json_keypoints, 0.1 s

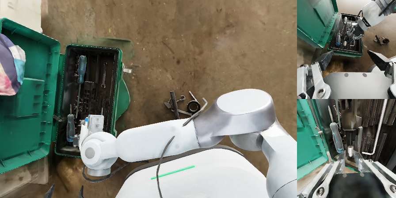R 253 303 171, 12 59 -80, -37 -72 -59, 26. L 127 332 294, 72 -26 -64, -34 -94 0, 101. Camera 284 -100 849, 4 14 -99, -34 -93 -15
{"right": {"points": [239.3, 231.4, 266.0, 261.8, 319.2, 184.1, 244.7, 286.1, 156.9]}, "left": {"points": [40.8, 363.4, 371.5, 106.8, 275.2, 294.3, 147.6, 389.6, 294.0]}}

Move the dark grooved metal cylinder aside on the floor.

{"right": {"points": [237.3, 225.3, 276.0, 261.1, 316.0, 196.4, 240.9, 277.3, 164.5]}, "left": {"points": [41.0, 363.2, 371.3, 106.9, 275.1, 294.0, 147.7, 389.4, 293.8]}}
